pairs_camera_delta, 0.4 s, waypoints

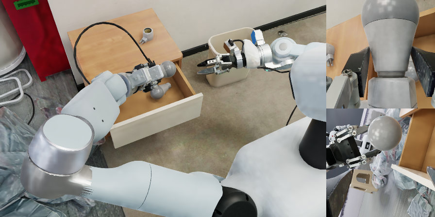R 126 -137 1109, -98 21 7, 11 20 97, 80. L -19 -124 1115, 44 -25 86, 39 92 7, 42. Camera 1393, 1 -57 -82

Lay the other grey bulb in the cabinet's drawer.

R: position x=+2 y=+12 z=-2 rotation rx=-3.2 ry=-0.1 rz=-1.2 grip=+1 | L: position x=+24 y=+17 z=-5 rotation rx=+3.3 ry=+1.9 rz=+4.7 grip=-42
